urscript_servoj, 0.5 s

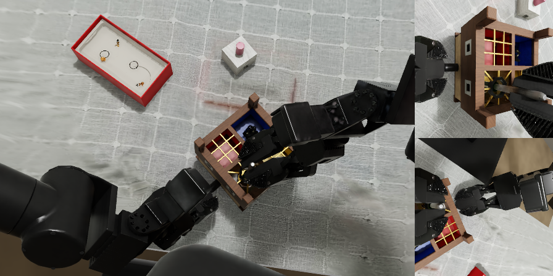R joints -77 -48 102 -112 -33 18 45, 308 -11 142, -28 58 -76, 91 42 -1, 9. L joints 104 134 41 -126 78 -4 47, 270 60 36, 46 -41 -79, -67 -74 0, 0. Camera 154 39 867, 26 4 -97, 14 -99 0
servoj([-1.3473, -0.8398, 1.7780, -1.9564, -0.5784, 0.3055, 0.7940]) # right
rq_move(228) # right
servoj([1.8143, 2.3371, 0.7200, -2.1913, 1.3555, -0.0630, 0.8188]) # left
rq_move(255) # left

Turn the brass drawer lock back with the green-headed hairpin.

servoj([-1.2262, -0.9760, 1.6577, -2.2547, -0.9482, 0.6739, 0.1755]) # right
rq_move(255) # right
